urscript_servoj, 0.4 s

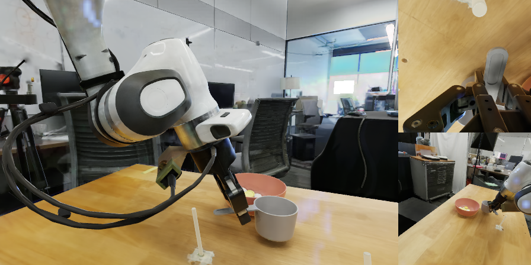R joints 20 32 -27 -132 2 183 33, 601 -114 66, 34 -24 -91, 58 81 0, 20. Camera 255 -352 291, 69 71 -15, 72 -70 -1
servoj([0.3481, 0.5664, -0.4755, -2.2952, 0.0321, 3.1889, 0.5801])
rq_move(197)

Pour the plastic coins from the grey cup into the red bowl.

servoj([0.3204, 0.6382, -0.4605, -2.2422, 0.0479, 3.1979, 0.5950])
rq_move(255)
